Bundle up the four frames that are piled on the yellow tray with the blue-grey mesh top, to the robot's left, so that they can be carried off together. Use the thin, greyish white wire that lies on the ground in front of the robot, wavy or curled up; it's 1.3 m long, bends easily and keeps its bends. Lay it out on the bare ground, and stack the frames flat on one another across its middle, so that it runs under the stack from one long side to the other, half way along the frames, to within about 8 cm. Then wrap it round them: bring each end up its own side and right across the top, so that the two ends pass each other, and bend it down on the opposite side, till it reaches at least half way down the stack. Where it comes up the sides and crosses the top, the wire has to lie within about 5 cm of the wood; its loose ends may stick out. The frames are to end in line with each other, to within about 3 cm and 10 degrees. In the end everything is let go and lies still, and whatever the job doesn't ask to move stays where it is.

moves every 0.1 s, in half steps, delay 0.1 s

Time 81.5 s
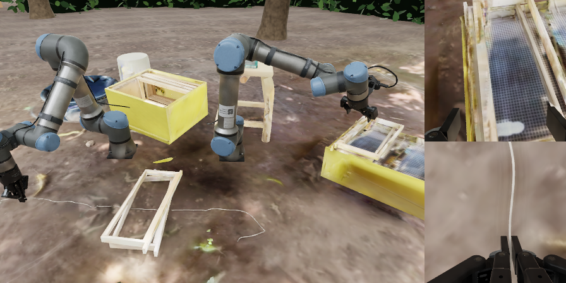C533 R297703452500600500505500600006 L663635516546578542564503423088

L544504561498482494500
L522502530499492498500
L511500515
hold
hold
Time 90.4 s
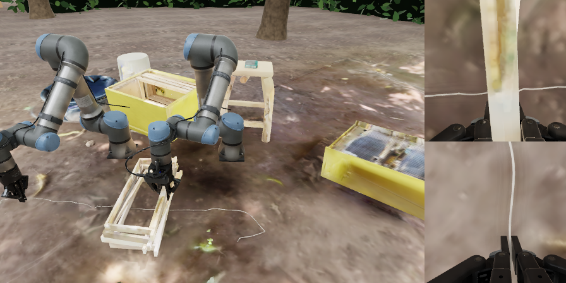C533 R297703452500600500505500600006 L450693445499600493400499509023

L501506502
L501506502
L501506502
L500506500
L500506500
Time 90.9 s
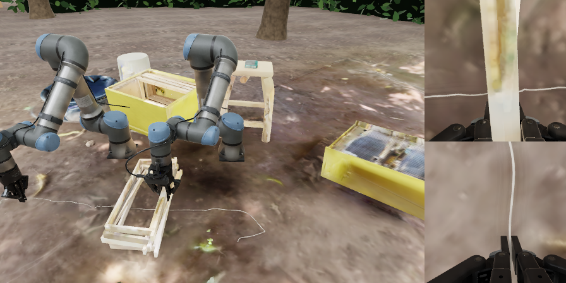C533 R297703452500600500505500600006 L450694445499600493400499509023

L501506502
L501506502
L500500500
hold
hold
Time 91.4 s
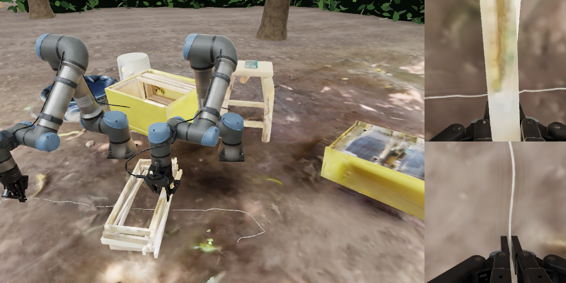C533 R297703452500600500505500600006 L450694445499600493400499509023

hold
hold
L501500502500500500532
L501498502500500500532
L502472504500500500532
